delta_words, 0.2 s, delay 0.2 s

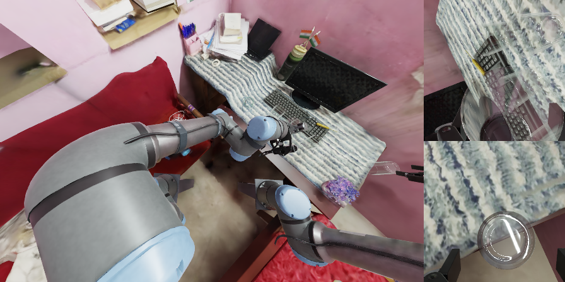R 946 631 43, -11 94 34, 95 1 31, 87. L 367 529 211, 75 63 20, -65 76 3, 73. Camera 754, -2 95 30, 100 2 0

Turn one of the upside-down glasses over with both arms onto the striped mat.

R right 0 tipaway 0 close 1 L right 9 down 91 away 39 tipnear 43 ccw 13 tipleft 5 close 40
